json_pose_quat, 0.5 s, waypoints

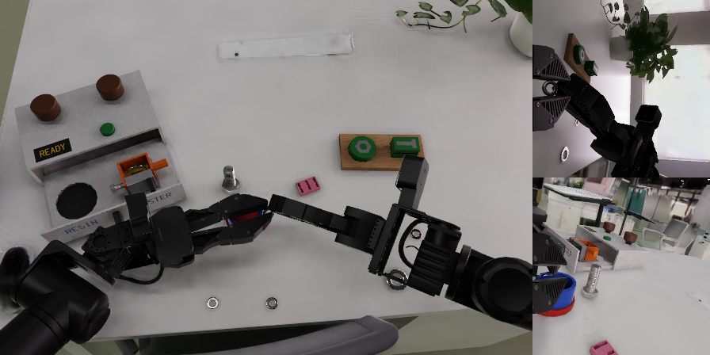R 452 -10 90, 52 78 -35, 12 -48 -87, 15. L 443 20 88, 25 -96 -8, -97 -25 0, 18. Camera 147 37 767, 47 -4 -88, -8 -100 0
{"right": {"position": [0.452, -0.010, 0.090], "rotation": [0.504, -0.817, 0.087, -0.265], "gripper": 0.015}, "left": {"position": [0.443, 0.020, 0.088], "rotation": [0.414, 0.582, -0.450, 0.536], "gripper": 0.018}}

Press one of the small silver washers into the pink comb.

{"right": {"position": [0.451, -0.010, 0.086], "rotation": [0.501, -0.819, 0.087, -0.267], "gripper": 0.000}, "left": {"gripper": 0.000}}
